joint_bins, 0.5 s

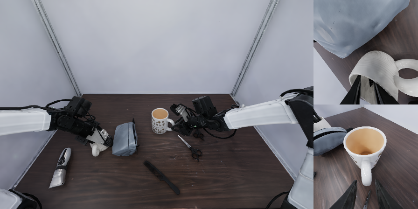R joints 34 106 58 7 -19 -14, 364 -88 75, 40 66 -63, 84 -54 -3, 37. L joints -20 85 47 -26 5 98, 310 273 66, 39 -23 -89, -78 43 -45, 23. Camera -87 6 578, 78 0 -63, 0 -100 0

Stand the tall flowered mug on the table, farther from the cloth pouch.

138 94 118 70 161 161 154 127 120 151 90 128 119 65
